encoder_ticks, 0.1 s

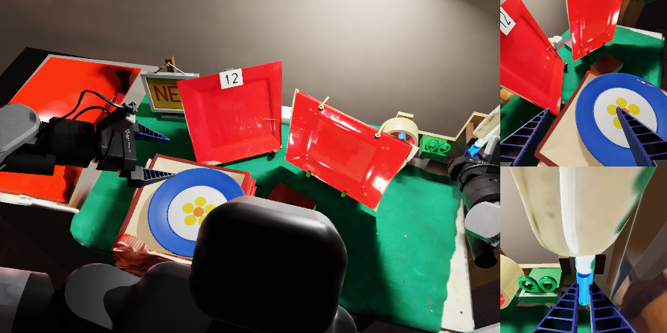R joints 32 -137 -7 -110 28 31 72, 562 -420 124, 95 -4 -31, -4 -100 -1, 15. L joints -78 127 -77 -117 -7 -50 -8, 339 241 189, 41 -78 -47, -88 -47 0, 91. Camera -76 -40 843, 55 13 -83, 24 -97 0
2418,487,1970,795,2361,2398,2872,15,1160,3493,1176,720,1972,1480,1954,91

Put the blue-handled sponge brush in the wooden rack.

2433,482,1957,806,2365,2394,2879,0,1160,3493,1176,720,1972,1480,1954,92
